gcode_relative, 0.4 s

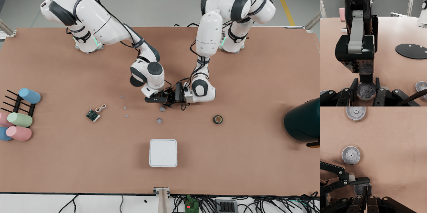R 429 -6 31, 1 1 -100, -5 -100 -1, 5. L 429 2 13, -5 -94 -34, -100 5 0, 35. Camera 855 22 1061, -33 -1 -94, -1 100 -1

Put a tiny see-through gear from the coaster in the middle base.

T1 G91 G1 X-0.7 Y3.0 Z-4.6 A0.0 B0.0 C0.0 S0.0
T2 G91 G1 X0.0 Y0.0 Z0.0 A0.0 B0.0 C0.0 S0.2
